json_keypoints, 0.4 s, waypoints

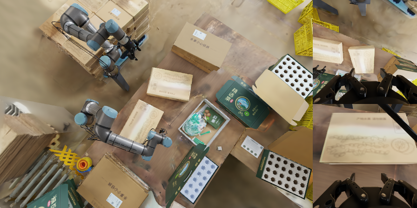R 735 -230 255, -26 4 -97, 16 99 0, 87. L 372 367 580, 49 -1 -87, -2 100 -2, 87. Camera 689 -138 1547, -5 16 -99, 95 30 0
{"right": {"points": [765.4, -234.5, 370.7, 725.7, -282.5, 255.1, 743.4, -176.9, 254.7]}, "left": {"points": [313.6, 367.8, 684.9, 371.3, 420.4, 579.2, 373.6, 313.2, 581.5]}}

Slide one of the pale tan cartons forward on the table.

{"right": {"points": [745.3, -231.8, 304.3, 705.6, -279.8, 188.6, 723.2, -174.2, 188.3]}}
